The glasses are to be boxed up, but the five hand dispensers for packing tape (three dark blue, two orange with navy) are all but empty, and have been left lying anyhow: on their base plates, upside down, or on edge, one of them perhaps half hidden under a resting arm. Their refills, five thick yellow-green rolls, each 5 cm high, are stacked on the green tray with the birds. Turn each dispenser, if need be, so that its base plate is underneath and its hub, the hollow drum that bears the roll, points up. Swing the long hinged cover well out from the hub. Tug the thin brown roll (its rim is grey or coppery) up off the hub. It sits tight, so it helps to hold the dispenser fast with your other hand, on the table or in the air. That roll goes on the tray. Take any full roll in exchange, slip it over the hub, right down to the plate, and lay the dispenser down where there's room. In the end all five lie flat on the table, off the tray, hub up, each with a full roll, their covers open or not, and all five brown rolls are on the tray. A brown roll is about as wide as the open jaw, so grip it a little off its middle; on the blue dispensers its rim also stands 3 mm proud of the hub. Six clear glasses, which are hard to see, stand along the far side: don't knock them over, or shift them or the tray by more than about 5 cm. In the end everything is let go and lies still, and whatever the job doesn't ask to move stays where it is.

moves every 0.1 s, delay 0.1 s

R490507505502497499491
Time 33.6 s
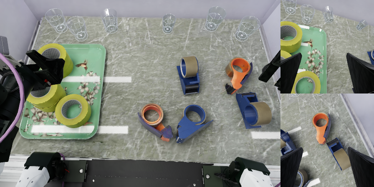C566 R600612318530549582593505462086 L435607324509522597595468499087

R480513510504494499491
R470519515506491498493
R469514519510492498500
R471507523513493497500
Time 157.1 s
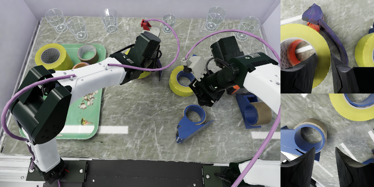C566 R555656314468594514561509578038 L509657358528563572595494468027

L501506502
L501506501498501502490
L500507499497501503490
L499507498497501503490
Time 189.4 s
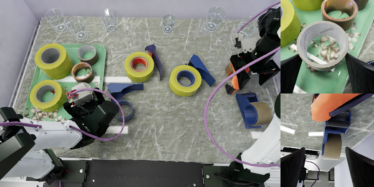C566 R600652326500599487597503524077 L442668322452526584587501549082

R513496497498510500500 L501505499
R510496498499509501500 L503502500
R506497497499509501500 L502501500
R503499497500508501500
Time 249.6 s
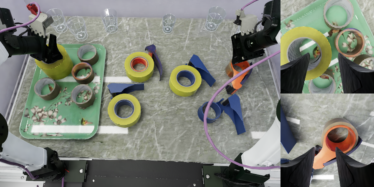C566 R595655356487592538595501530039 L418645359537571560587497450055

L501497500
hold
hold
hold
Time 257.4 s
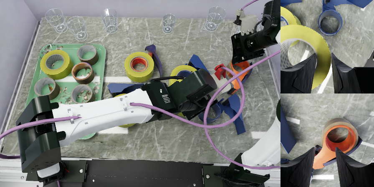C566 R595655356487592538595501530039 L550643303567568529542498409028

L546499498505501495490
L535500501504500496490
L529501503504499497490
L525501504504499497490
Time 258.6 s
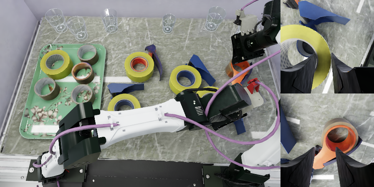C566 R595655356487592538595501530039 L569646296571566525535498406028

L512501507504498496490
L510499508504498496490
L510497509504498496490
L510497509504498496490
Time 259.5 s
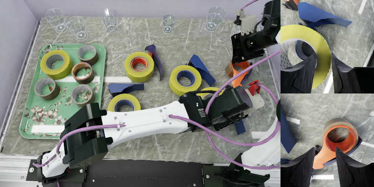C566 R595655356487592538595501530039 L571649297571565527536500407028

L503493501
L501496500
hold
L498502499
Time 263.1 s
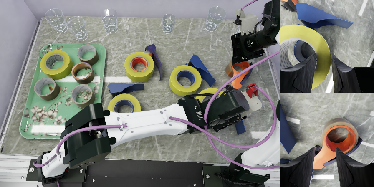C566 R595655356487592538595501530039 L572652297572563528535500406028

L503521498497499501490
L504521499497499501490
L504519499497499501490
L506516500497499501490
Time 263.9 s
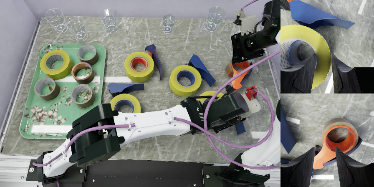C566 R595655356487592538595501530039 L574658297571565526535500406028

L502508503497498503490
L502508502497498503490
L502510501497498503490
L501510500497498503490
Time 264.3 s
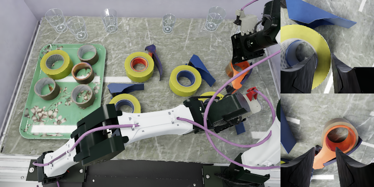C566 R595655356487592538595501530039 L575660297570567525534500406028

L501512500497498503490
L501513500497498504490
L502510500497498503490
L501507500497498502490
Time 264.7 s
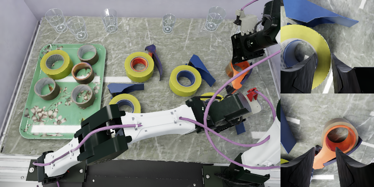C566 R595655356487592538595501530039 L575662297568569525535500406028

L500505499497498501490
L500504499498498500490
L500503500
L500503500
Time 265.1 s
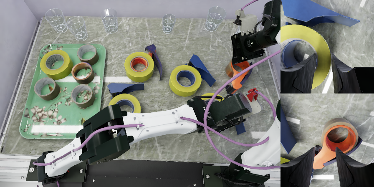C566 R595655356487592538595501530039 L575663297567570525535500406028

L500503500
L501503500
L500503500
L500503500
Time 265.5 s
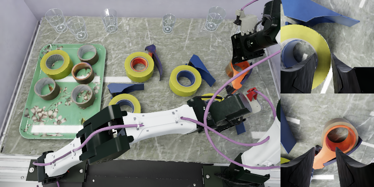C566 R595655356487592538595501530039 L575663297567571524536498407028

hold
hold
hold
hold
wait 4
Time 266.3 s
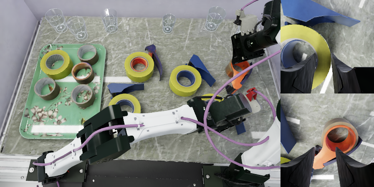C566 R595655356487592538595501530039 L575663297567570524536498407028

hold
hold
hold
R499509505504499499500 L499501500500500501519
R499518510507499497500 L499502500500500501519
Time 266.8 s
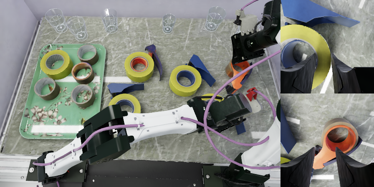C566 R595655356487592538595501530039 L576663297567570525536498407028

R498529508506499497500 L498487500497499499517
R498530506505499498500 L494475499495498498500
R499525505503499498500 L484465502490496494500
R499524501501499499500 L474456506487494490500
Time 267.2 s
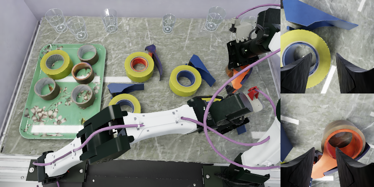C566 R595664355488592538595500531039 L577661297569568525537497407046

R499518501 L461453511484493487500
R499514500 L456456515483492485500
R500508502 L457464514482492484540
R500505503 L459475511482494484540
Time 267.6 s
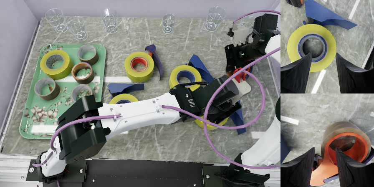C566 R594668355488592538595500531039 L568649303575562523542482411051

R500505502 L459481507481495485531
R499505501 L459481506481495484500
R499505500500499499461 L460477506481495483500
R499504499500499499461 L460474507482495482500
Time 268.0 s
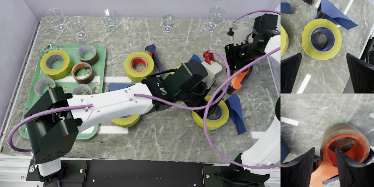C566 R595669355488591539595499531033 L555644309581554522546464419086

R500502500500500499474 L460473506482496482500
R500501500500500499486 L460475506482496483500
R500488500502498499486 L460477505481497483500
R500476500505496498486 L460479504481497483500
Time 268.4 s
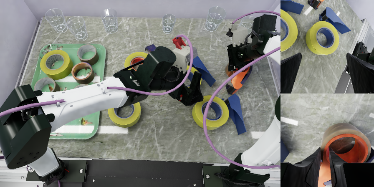C566 R594669355488591539595499531014 L543636315588542522544445429086

R498463500511491497490 L459480504481497484500
R496451499517487495490 L458481503481497484500
R492440499523485494490 L459480503481498484500
R488431505529483494490 L459481503481498483500
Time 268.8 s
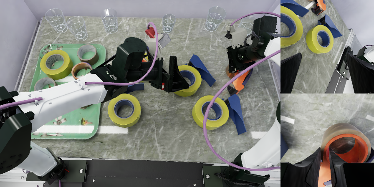C566 R594667353488591540593495537014 L531630321592531524539430441086

R483431509531482495490 L459481503480498483500
R481435509531481495490 L459482503480498483500
R479439508530481495490 L459482503480498484500
R478440507530481495490 L459482503481499484500
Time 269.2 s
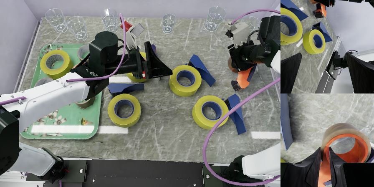C566 R590654351486581557585480549014 L518624327594519527530416454086

R478438507530480495490 L460482502481499484500
R477435507531480495490 L460483502480499483500
R477434507532480495490 L462484502480499484500
R475435505532480495490 L463484503481499484500
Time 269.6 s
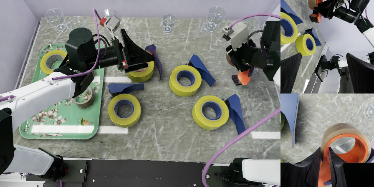C566 R584644350480569569574464557014 L506617333595508532519407468086

R472437503532480495490 L478488500483500488500
R469439502532480495490 L491493497486501490500
R465443500533480495490 L501499493488502494500
R462446498533480495490 L502505493490502497500
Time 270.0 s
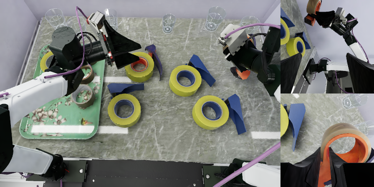C566 R577634349471556578561448560014 L499611336594499535507403477086

R459451496534480495490 L501511494490502499500
R458454496534480495490 L501513494491502501500
R458456496535481495490 L501515494491502501500
R458457496536481496490 L501516494491502502500
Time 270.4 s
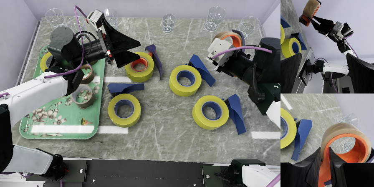C566 R566631346459542581546433558014 L499609336594496535504402478086

R458456495536481496490 L501515495492502502500
R458454494537481496490 L501511496494502502500
R458451493538481497490 L501507498496501501500
R458450492539481497490 L500505499
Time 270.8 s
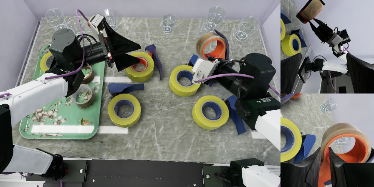C566 R553632343446530579531420552014 L499612335594499534505402483086

R459452491539481498490 L500503500
R458454491538481498490
R458460490537481498490
R458464489536482498490
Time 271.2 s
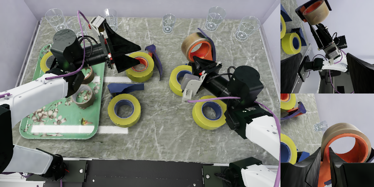C566 R541630340433515573518409536014 L499613335594501533506401486086

R459465487536481499490
R462464487536482499490
R472461490531486501490
R476461490529488502490
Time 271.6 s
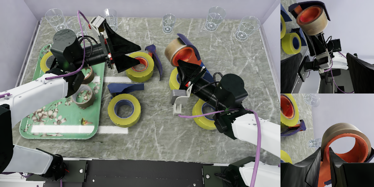C566 R529633337422507562507402520014 L499613335594501533506401486086

R480461490527490503490
R481467491525490503490
R483472491521491502490
R488472493518493503490
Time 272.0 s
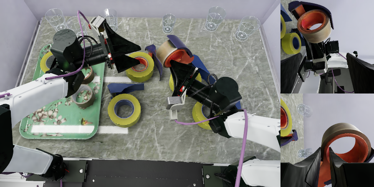C566 R523631336416500555504400506014 L499613335594501533506401486086

R490471493517494503490
R490472494516494503490
R489475494515494503490
R489477494515494503490
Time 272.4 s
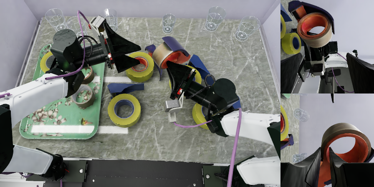C566 R520630335414497551503400499014 L499613335594501533506401486086

R489476494515494503490
R492474496514496503490
R495472497512497504490
R497471498511498504490
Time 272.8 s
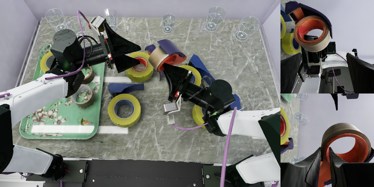C566 R518631333412496547501400495014 L499613335594501533506401486086

R498472499510498504490
R498472500510498504490
R498473500509498505490
R498474500509499505490
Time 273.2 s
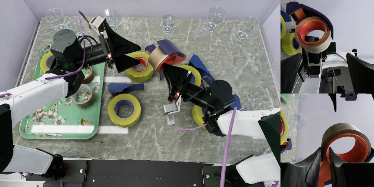C566 R517631333411495546501400492014 L499613335594500533506401485086

R499476501507499504490
R499482502505500503490
R500488502503500502490
R501494501
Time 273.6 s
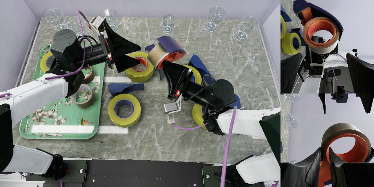C566 R516625333411490544504401486014 L499613335594500533506401485086

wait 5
R500502501
R500502501
R500502501 L506497502501500499500
R500502501 L512495505502499497500
L518495506503500497500
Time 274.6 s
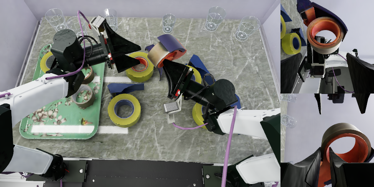C566 R516624333411488544505401484014 L499614335594500533506401485086

R500502501 L521493507503500496500
R500502501 L521490508503499497500
L520489507502498497500
R500502501 L514489506502498498500
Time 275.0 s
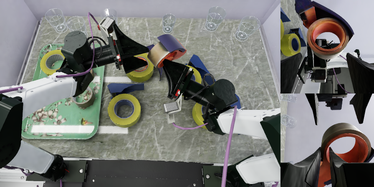C566 R516624333411488544505401484014 L506615335595499531504401484086

L512491505501498498500
L510492506501497498500
L511492505
L510492504
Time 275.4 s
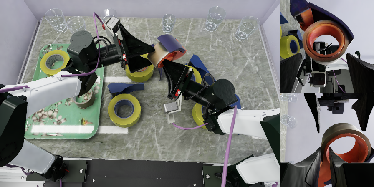C566 R516624333411489544505401485014 L509615335595499531504401484086

L510491503501499498500
L509491503
L510491503501500499500
L507491502
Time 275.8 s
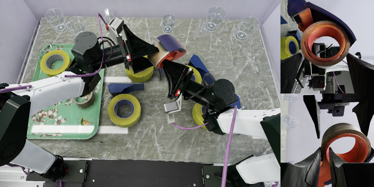C566 R516624333411489544505401485014 L512615335595498531504401484086

L505491503
L502493503
L502495503
L501495503
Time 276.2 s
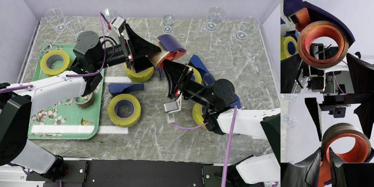C566 R516624333411489544505401485014 L513614335595498531503401483086

L501495503
L501495503
L501497502
L501498501
L501498501
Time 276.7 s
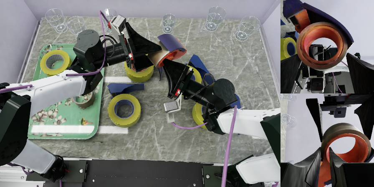C566 R517624333411489545505401485014 L514613335595498531503401483087

hold
hold
R500501498
hold
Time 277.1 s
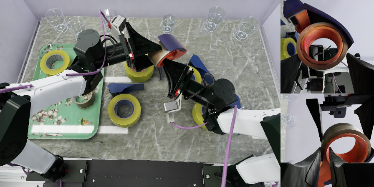C566 R517624333411489545505401485014 L514613335595498532503401484087

hold
R499501498
R500501498
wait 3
R500501499
R500502499
R500502499
R499502499
R499502499
R500502499 L500499499501500499479
L500499499501500499479
R500503500 L499499499501500499484
R499503499 L499499499501500499484
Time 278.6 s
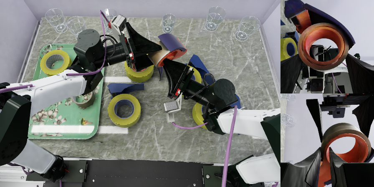C566 R517623333411488545505401484014 L514613336595498532503401484082

R499503499 L499499499501500499484
R500503499499500499525
R500503500499500499525
R500503500499500499524
R501503501 L499502499
R501503502 L499504499
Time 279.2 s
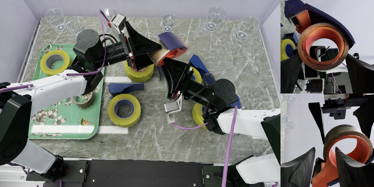C566 R516623333411488543505401484038 L514612336595495531501402482082

R502503502 L499505499
R502503502 L499505499
R507505495 L499505499
R512506488 L499505499
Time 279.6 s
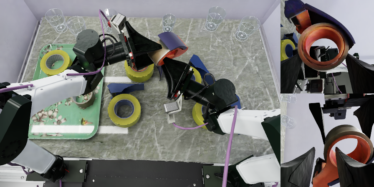C566 R516623332411488543505401484038 L514612336595495531501402481082

R517507481 L500505500
R519504479 L500504500
R521502479 L500502500
R522500479
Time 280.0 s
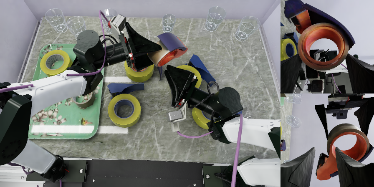C566 R520627326411491544504401487038 L514613335595496531502402482082

R518495493497504505511
R513490508491508508511
R510488521484512510508
R511491529479515511500
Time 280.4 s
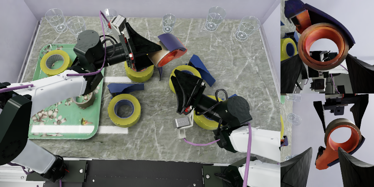C566 R525626322412490547506401490049 L514613335595497532502401483082

R512491534477517512500
R512493536475517512500
R514497533474517512500
R517498530474517512500
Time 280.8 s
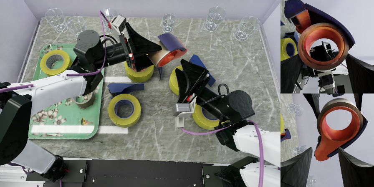C566 R529623330421491561516401506049 L514613335595497532502401483082

R521499526474517512500
R524499523474517512500
R527500519474517512500 L501508491505499505490
R529501517474518512500 L502517482510498510490
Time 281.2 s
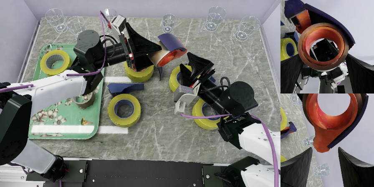C566 R534622335431497573528407523049 L514613335595497532503401483082

R532503514474518512500 L503525472514497515490
R533504512474518512500 L503524467519497517490
R533505509474518512500 L503520467523497518490
R533504507475518512500 L502521470524496518490
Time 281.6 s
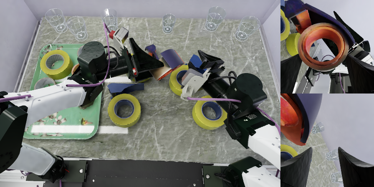C566 R543622337443508582542417537049 L515623327594507533516405475082

R531505504475518512500 L501525473524495519490
R531506502475518512500 L500527474523494520490
R531507499475518512500 L500528475523494520490
R530507497476518512500 L500526476523494519490
